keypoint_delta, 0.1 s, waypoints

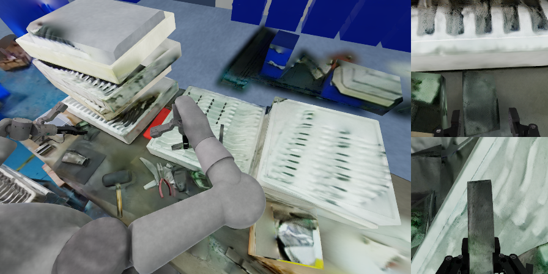R -93 713 404, -10 100 3, -18 -5 98, 21. L -703 797 545, 30 79 53, 88 -1 -48, 52. Camera 888, 1 85 53, 100 -1 0

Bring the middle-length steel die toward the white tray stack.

R420510528496499525504501483 L501501499504499501495499504
